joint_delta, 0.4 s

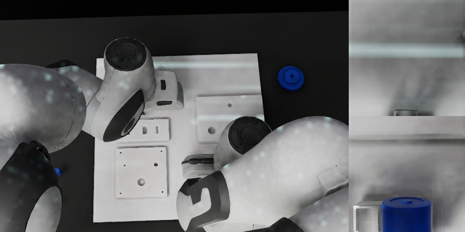R joints 21 16 -2 -160 13 177 53, 344 -151 32, 0 0 -100, -3 -100 0, 31. L joints -11 33 -10 -126 15 158 12, 501 37 24, 0 0 -100, 0 -100 0, 8. Camera 147 -23 1006, 32 -2 -95, -6 -100 0

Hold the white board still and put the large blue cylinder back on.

R500500500501500500500518 L501502501499501503501493
